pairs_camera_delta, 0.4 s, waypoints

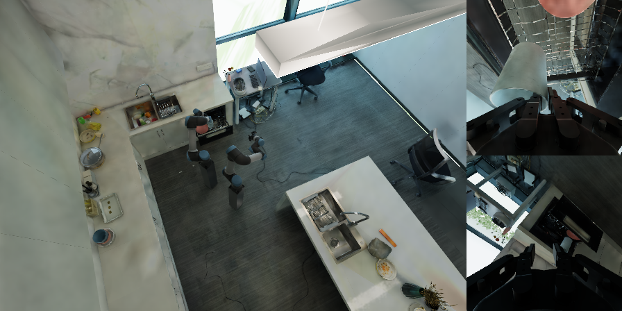R 208 -260 2816, -38 -41 83, -55 82 15, 31. L -337 -509 3232, 54 25 80, -25 -87 43, 9. Camera 2987, 0 -45 -89

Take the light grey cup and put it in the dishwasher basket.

R: position x=+0 y=+0 z=+0 grip=+1 | L: position x=+1 y=+60 z=+116 rotation rx=-0.1 ry=+0.3 rz=-0.2 grip=-8
